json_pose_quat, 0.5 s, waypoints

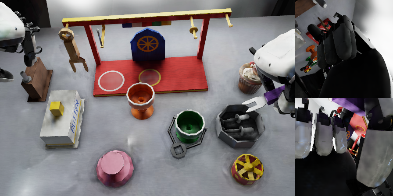R 435 -207 86, -3 31 -95, -98 -18 -3, 17, tips 44 94 66, 46 50 72, 27 74 5, 40 74 -9, 51 73 -27. L 524 314 101, -33 -38 -87, 76 -65 -1, 33, tips 35 -102 70, 35 -42 72, 12 -75 5, 24 -76 -10, 38 -78 -26. Camera 168 25 491, 56 3 -82, -2 -100 -5
{"right": {"position": [0.435, -0.207, 0.086], "rotation": [0.110, -0.759, 0.632, 0.110], "gripper": 0.017, "thumb": [0.044, 0.094, 0.066], "index": [0.046, 0.050, 0.072], "middle": [0.027, 0.074, 0.005], "ring": [0.040, 0.074, -0.009], "little": [0.051, 0.073, -0.027]}, "left": {"position": [0.524, 0.314, 0.101], "rotation": [0.106, 0.876, 0.407, -0.235], "gripper": 0.033, "thumb": [0.035, -0.102, 0.070], "index": [0.035, -0.042, 0.072], "middle": [0.012, -0.075, 0.005], "ring": [0.024, -0.076, -0.010], "little": [0.038, -0.078, -0.026]}}

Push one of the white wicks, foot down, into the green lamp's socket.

{"right": {"position": [0.469, -0.188, 0.114], "rotation": [0.084, -0.891, 0.442, -0.062], "gripper": 0.000}, "left": {"gripper": 0.030}}
